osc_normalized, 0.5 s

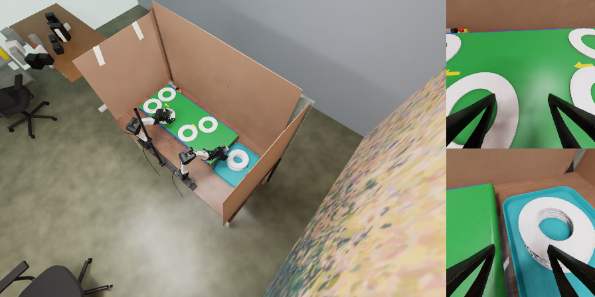R 432 -397 99, 75 -19 -63, -26 -97 -1, 80. L 364 281 126, 79 -6 -61, -7 -100 1, 80. Camera -278 -984 2001, 34 30 -89, 66 -75 0

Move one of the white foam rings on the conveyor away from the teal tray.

[0.043, -0.455, -0.049, -0.001, -0.005, -0.222, -0.72, 0.075, -0.406, -0.014, -0.002, 0.002, -0.266, -0.74]
